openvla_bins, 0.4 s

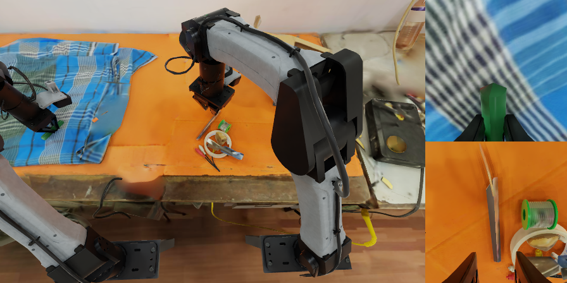R -4 -95 572, -2 42 91, 81 54 -24, 30. L -496 -42 613, 0 41 91, 84 50 -22, 16. Camera 567, 2 -41 -91

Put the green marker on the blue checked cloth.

128 129 130 128 128 128 76 129 127 128 128 128 128 0
